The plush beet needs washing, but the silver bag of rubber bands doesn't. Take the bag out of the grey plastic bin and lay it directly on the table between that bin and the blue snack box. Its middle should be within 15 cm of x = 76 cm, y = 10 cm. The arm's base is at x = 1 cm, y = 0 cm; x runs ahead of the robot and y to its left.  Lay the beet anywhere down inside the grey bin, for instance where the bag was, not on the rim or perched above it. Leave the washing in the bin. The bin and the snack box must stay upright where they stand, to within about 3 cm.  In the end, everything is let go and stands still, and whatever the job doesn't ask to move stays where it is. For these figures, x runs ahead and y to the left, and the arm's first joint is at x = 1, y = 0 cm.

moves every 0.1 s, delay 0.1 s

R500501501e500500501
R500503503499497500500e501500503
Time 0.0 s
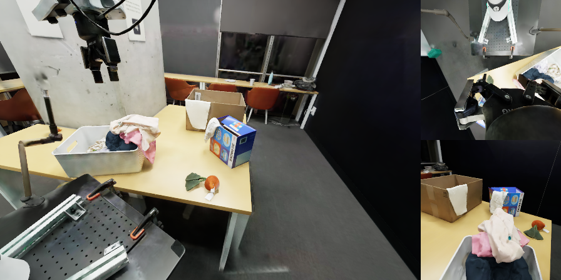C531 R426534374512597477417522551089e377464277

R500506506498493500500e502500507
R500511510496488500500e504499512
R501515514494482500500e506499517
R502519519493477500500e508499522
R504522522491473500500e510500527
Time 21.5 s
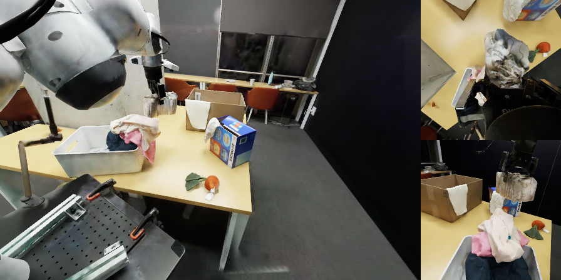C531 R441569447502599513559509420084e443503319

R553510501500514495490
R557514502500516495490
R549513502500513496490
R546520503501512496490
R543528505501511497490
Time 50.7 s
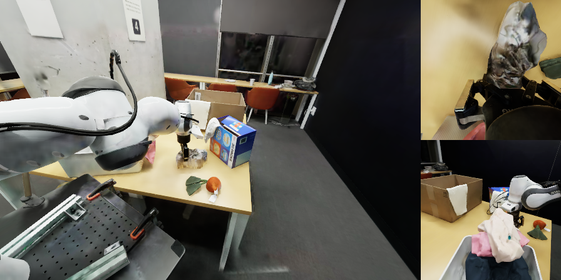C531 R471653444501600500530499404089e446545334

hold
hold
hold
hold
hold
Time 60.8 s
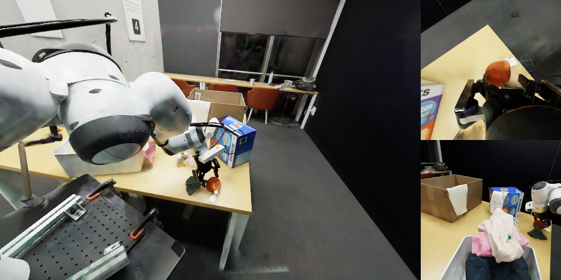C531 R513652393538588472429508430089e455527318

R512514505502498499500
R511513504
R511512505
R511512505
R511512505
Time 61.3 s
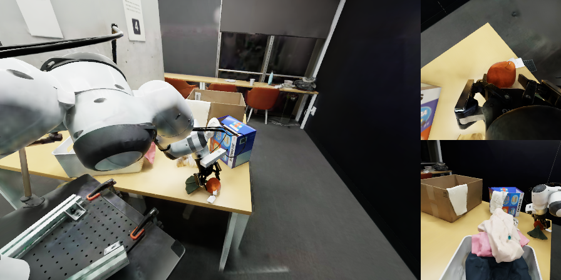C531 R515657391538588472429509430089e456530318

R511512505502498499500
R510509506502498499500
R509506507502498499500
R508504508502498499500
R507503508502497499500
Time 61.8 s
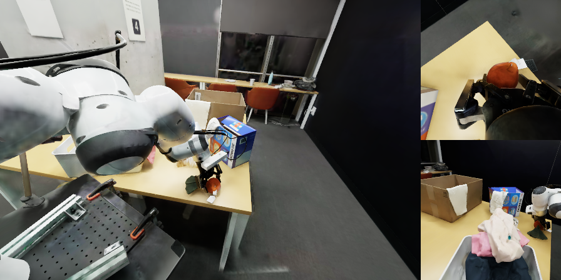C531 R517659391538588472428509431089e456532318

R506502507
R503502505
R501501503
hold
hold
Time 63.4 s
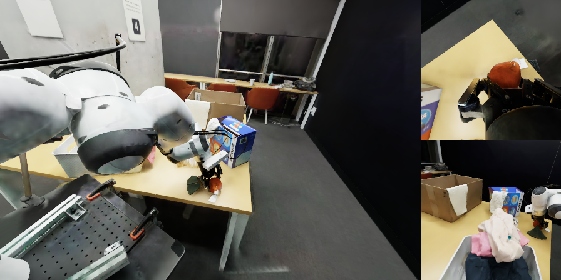C531 R519660393540588474430511429070e456533319

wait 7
R498500500
R498500501
R497500501
R498500500
R498500500
hold
hold
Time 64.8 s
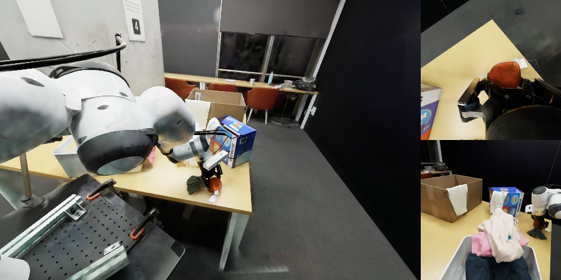C531 R518660393539588475430511429070e456533319

hold
R499483499
R498466500
R499467499
R500471495
R500479492497500498490
R499487491497500498490
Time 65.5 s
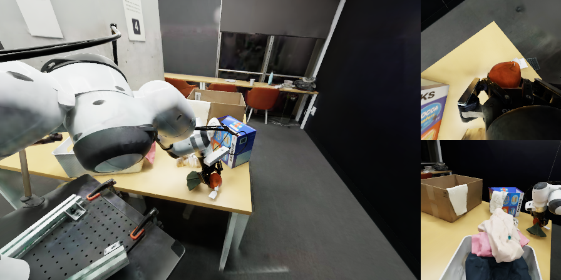C531 R518654395538590477430511429070e456530317

R499490491497500498490
R500491492497501498490
R501490494498501498490
R502492496
R501495498
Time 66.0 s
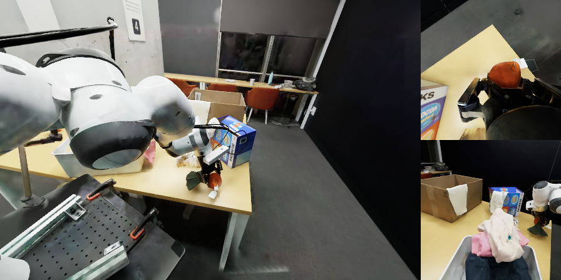C531 R518652393538589475430510429070e456528317

R501498498
hold
R500502500
R500502501
R500502502
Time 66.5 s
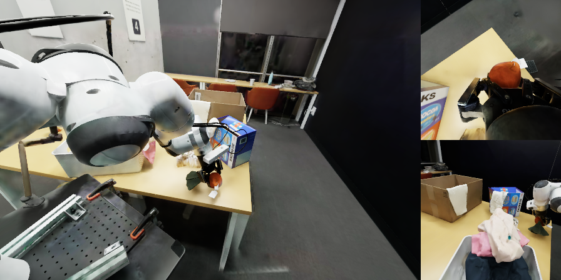C531 R518651392539589474430510429070e455526317

R500501503
R500501503
R500501503
R500501503
R500501503
R501501502
R501501502
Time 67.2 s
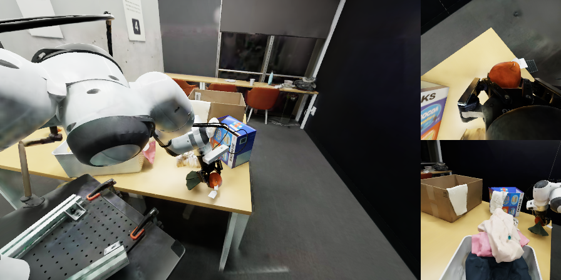C531 R518651392539589474430510430070e455526317

R501501502
R501501501
R502501501
R502501501
R497478503500499500490
R492455505
R484438507500491503490
R476427505499483506490
R468422500498478508490
R463421495498477508490
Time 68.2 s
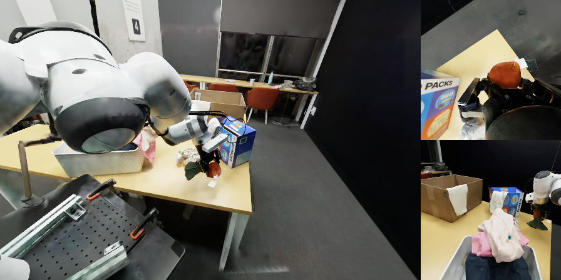C531 R515637399539590480435511425070e453518315

R461422493498477508490
R460422494498476508490
R460423495498475508490
R460423496498475507490
R459425497498475507490
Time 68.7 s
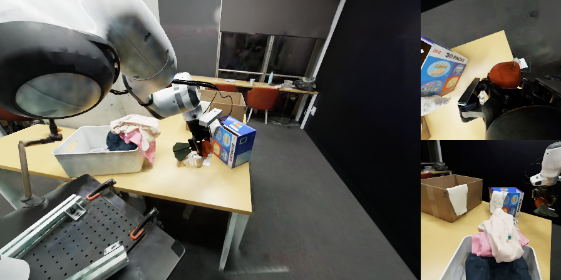C531 R502609404533594491455507411070e448500305

R458427498498475507490
R453432500497475507490
R449437501497475506490
R450450501496477505490
R453461500496480504490
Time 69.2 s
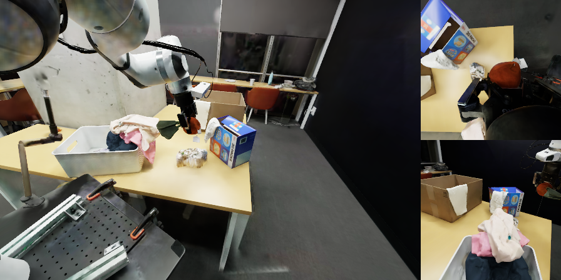C531 R485583410525597502481507402070e440488297

R457470499496483503490
R470478497497487502490
R470482498497488502490
R468484499497488502490
R462483501497488502490
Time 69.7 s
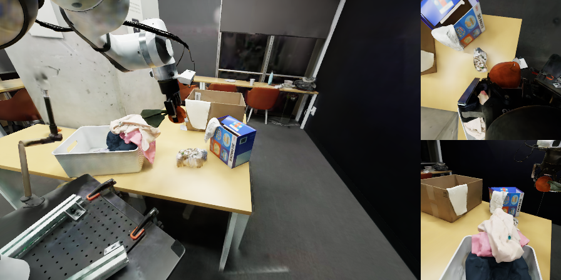C531 R469575415520598505497506400070e437484296

R469485500498490501490
R468487501498490501490
R466490503498489501490
R461491505497489502490
R467492505498490501490
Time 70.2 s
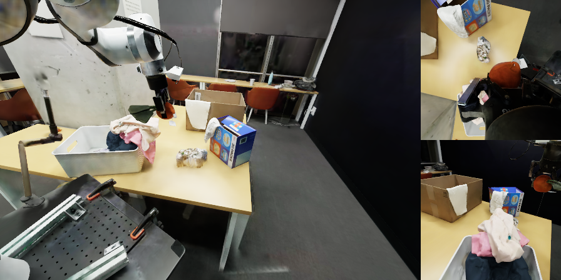C531 R455573419516599507506506400070e435483297

R466492506498490501490
R464493507498490501490
R460493509498489502490
R467493507498491502490
R466493508498490502490
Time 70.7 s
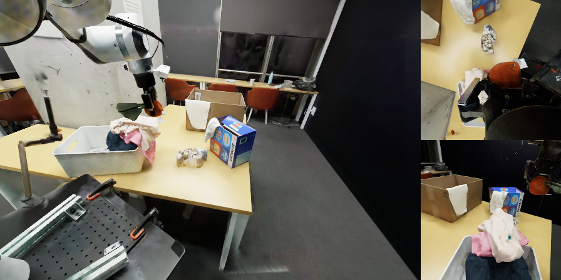C531 R441573423513599508515506401070e434483300

R464494509499490503490
R460494511499490503490
R467494509499491503490
R466493510499491503490
R464493512499491504490
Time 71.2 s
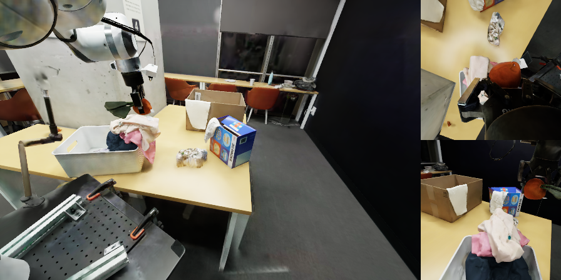C531 R426573428510599509524507403070e432484305

R460492515499490504490
R468492513499491503490
R467492514499491503490
R467493514499491503490
R463493516499491504490
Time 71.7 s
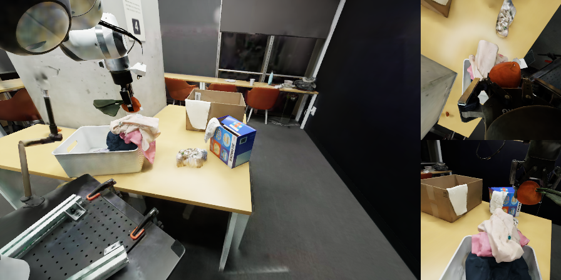C531 R411573433506599511532508406070e431485310

R471494513499492503490
R469494514498491503490
R468494515498491503490
R463494517499490503490
R471493515499491503490
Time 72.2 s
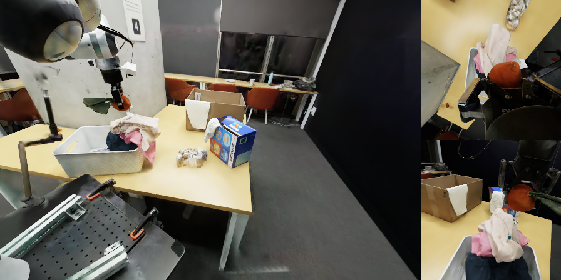C531 R397574438502599511539510409070e430488317

R470494515499490503490
R470495516499490503490
R465497518499489503490
R472497515499490502490
R471498516499491501490
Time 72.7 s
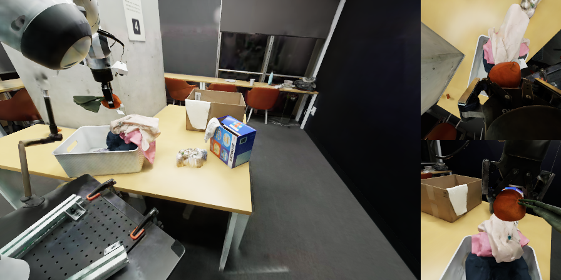C531 R382574443497599512547512412070e427491324

R470499517499492501490
R467500520499493500490
R474500518499494500490
R473501519500494500490
R472502520500494500490
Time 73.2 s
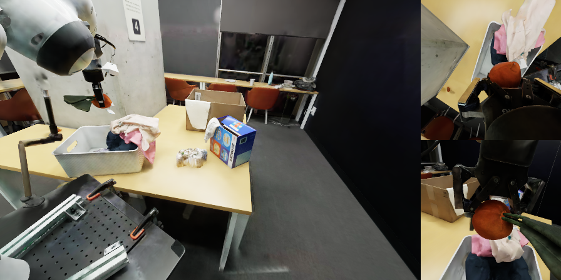C531 R367576447493599510552512415070e422495333

R471504521500494500490
R476503519500495499490
R479503518500495499490
R483502517500496499490
R487501516500497499490
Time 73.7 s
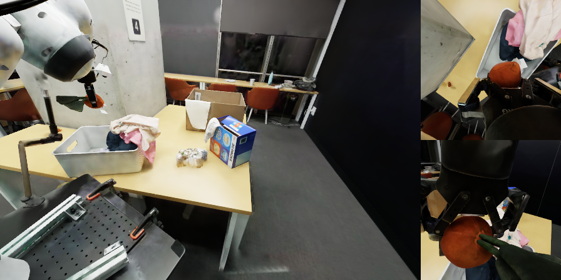C531 R354579452491599510556513418070e416499340

R490500515500497499490
R494500513
R497499512
R499499511
R500499510500498498490
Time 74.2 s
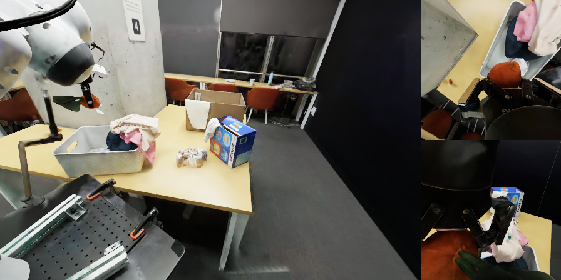C531 R347580455490599510557514419070e412502344

R500498510501498498490
R500499510501498498490
R502498509
R504498508
R506497507
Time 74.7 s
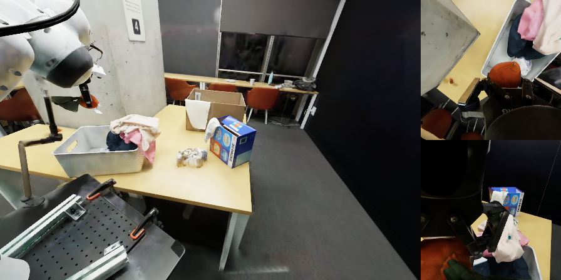C531 R344581456489599510558514420070e411504346

R508497507
R509497507
R507497505
R503498503
hold
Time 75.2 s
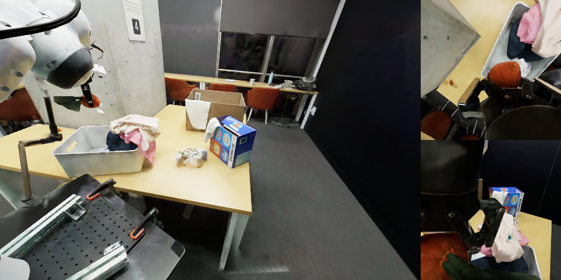C531 R346581458492599511558514420070e410504346

R499499500
hold
hold
hold
hold
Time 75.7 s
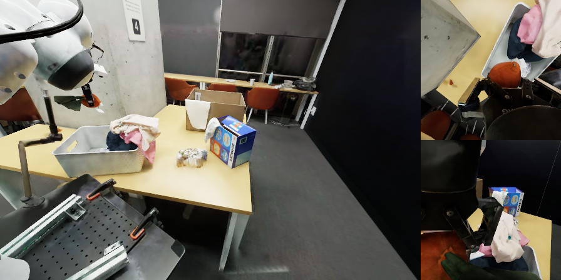C531 R346580458491599510559514420070e410505347

hold
R502508500e503504501
R504529502e508516506
R506560502e516533511
R502591500501500501490e523552516
R493613494502500504490e528567517
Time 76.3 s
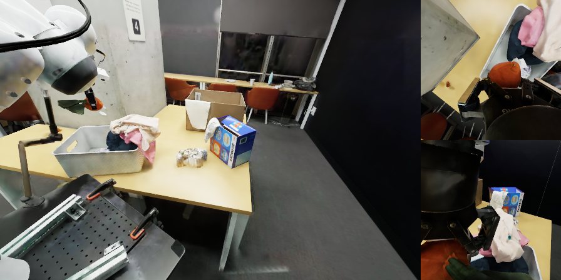C531 R348588459494599511561512422070e412510348

R480619488504500508490e530575514
R469609482505499511490e528575509
R465586480505500512490e524565503
R469554483505501511490e518546499
R478523489504502508490e513524497
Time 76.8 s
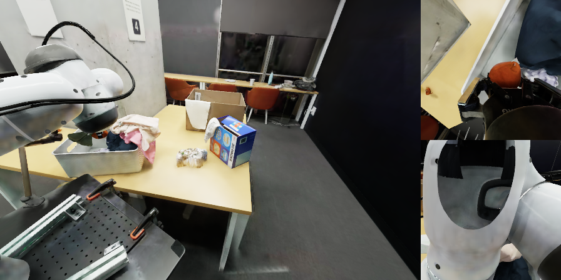C531 R343630455490599513564516425070e419534354

R487500495503502506490
R492489498503503504490
R494486499503503503490
R495490497502502502490
R496493496502502502490
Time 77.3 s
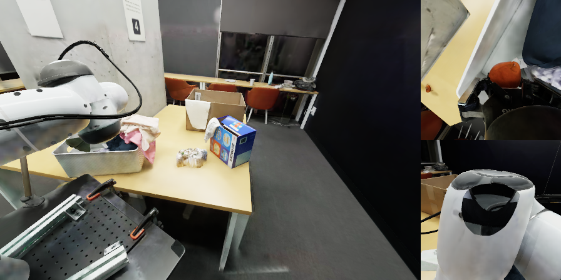C531 R339634454486598514563520425070e421541353

R498494496502502502490
R500496497
R502496498
R503497499
R502498500
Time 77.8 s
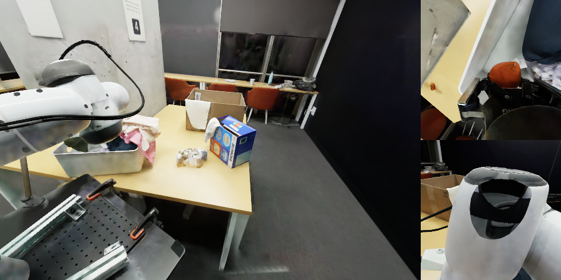C531 R338633453483597516561523424070e422541353

hold
hold
R500502501
R500502501
R499502501
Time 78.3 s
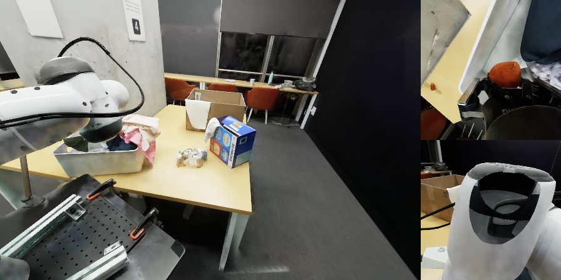C531 R339632452484597516562523425070e423539352

R498501501
R498500502
R498500502
R499500502
R499500502
R500500502
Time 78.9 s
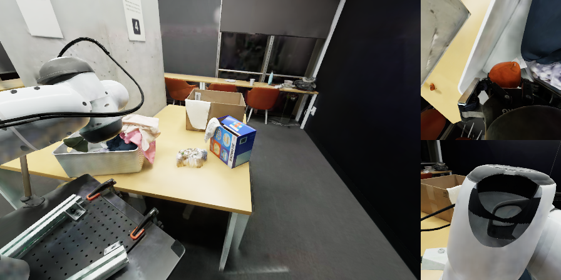C531 R339633452484597516562523425070e422540352

hold
hold
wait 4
R499503498
R497506498
R496508497
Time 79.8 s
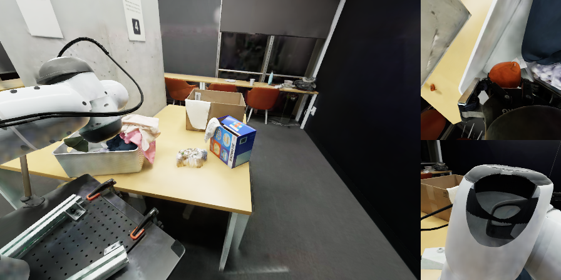C531 R339633453485597516562522425070e422540353

R495509498
R494509498e494499503
R494510498e494499503
R494512497
R495511497
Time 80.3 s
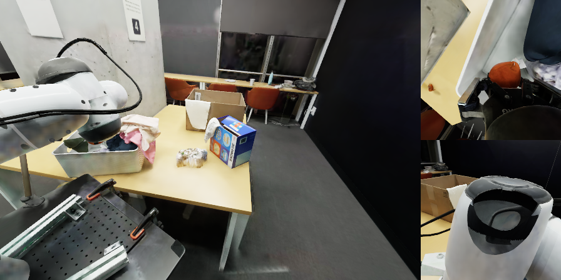C531 R338636452485597517562523425069e421540353

R495511496
R496511496
R496512496
R496513497
R496513497e494500503
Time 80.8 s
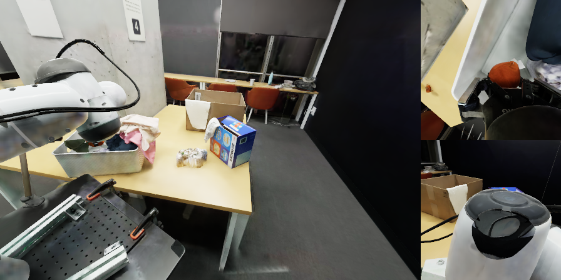C531 R337639452485598517562522425069e420540354

R495513497e493500503
R494513497
R494511497
R494510497
R494510497
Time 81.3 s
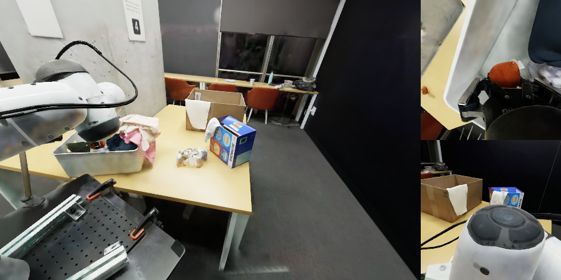C531 R337643452486597517562522425069e418541355

R494507496
R494508496
R494510496e494501502
R493512496e494501503
R494513496
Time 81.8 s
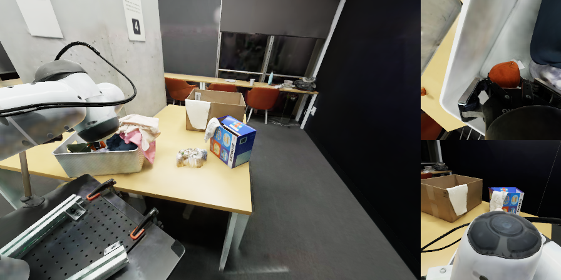C531 R337646452486597517562522425069e417541355

R494512495
R494511495
R493512495
R493513495
R493514495
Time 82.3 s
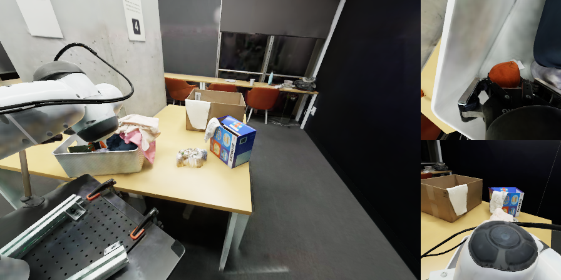C531 R337649452486597517562522425069e416542356

R493512495e494503502
R493513495e494503502
R493514495
R494516494
R495515494
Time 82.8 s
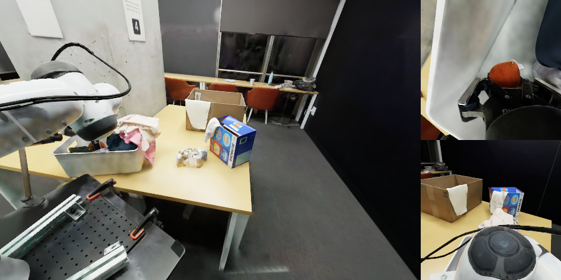C531 R337651453486597518562523425069e414542356

R495514493
R495512493498500502490
R496511493497500502490
R496511493497500502490
R496511493497500502490
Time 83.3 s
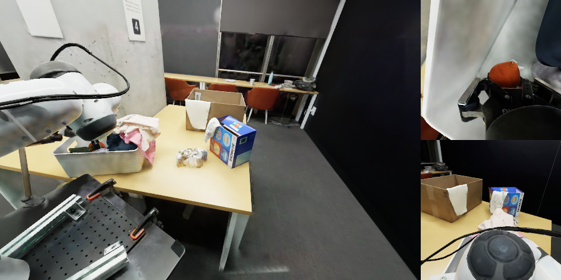C531 R337652453486597518562522425069e414542357

R496510494
R496508495
R497507497
R497505498
R497504499
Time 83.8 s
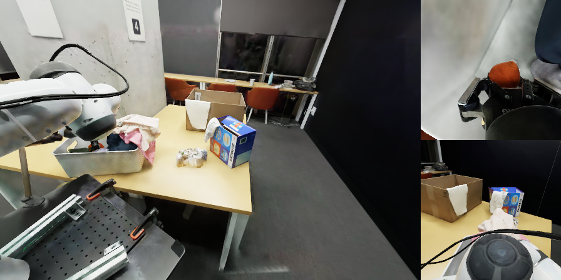C531 R336654451486598516562521424069e413542357

R498502500
R499501501
hold
hold
hold
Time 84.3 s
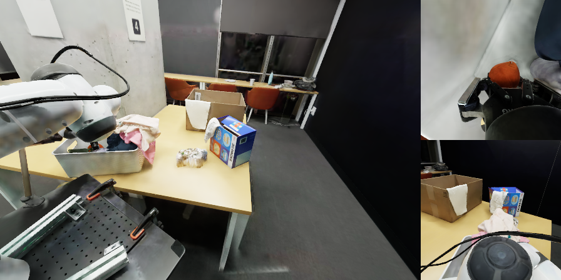C531 R336655451485598516561521424069e413543357

hold
hold
R500499502
R500498501
R500498501
hold
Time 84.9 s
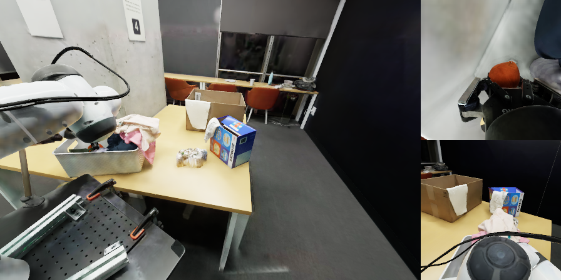C531 R336655451485598516562522424069e413544357

R501498500
R501498500
R501498499
R501498499500500500518
R501498499500500500518
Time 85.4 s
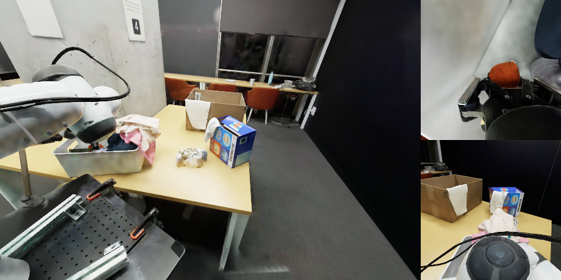C531 R335655451485598516562522425069e413544357

R501498499500500500518
R501499499500500500511
R501499499
R501500498
R501500498
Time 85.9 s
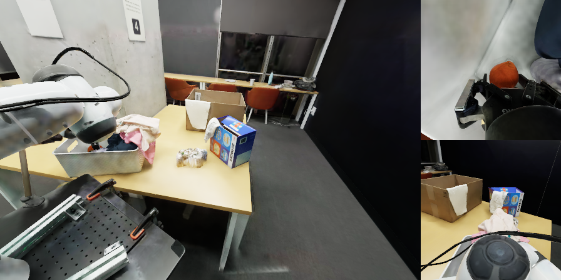C531 R335655451484597516562522424087e414544357

R501500498
R501500498
R501500498
hold
R502491497
R503481497
R506467496
R509456495
R512443493500500497500
R514434491500500496500
